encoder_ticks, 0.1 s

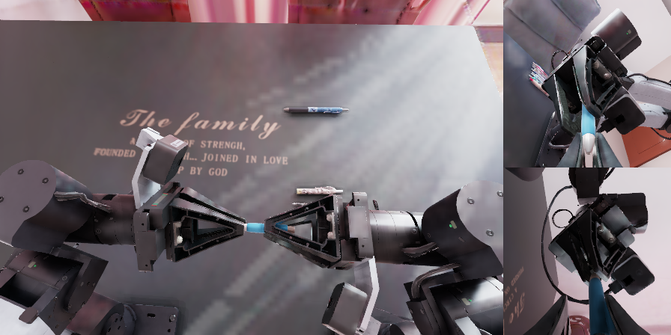R joints 17 39 13 26 -73 -90, 130 -23 231, 0 100 -1, 3 1 100, 24. L joints -16 39 13 27 74 -50, 131 26 239, 0 -100 1, -65 0 76, 9. Camera 59 -11 557, 41 6 -91, 7 -100 -3
2239,2495,2192,2339,1215,1028,24,1870,2494,2198,2354,2893,1473,9

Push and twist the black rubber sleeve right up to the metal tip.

2236,2497,2190,2361,1212,1028,26,1870,2494,2198,2354,2893,1476,0
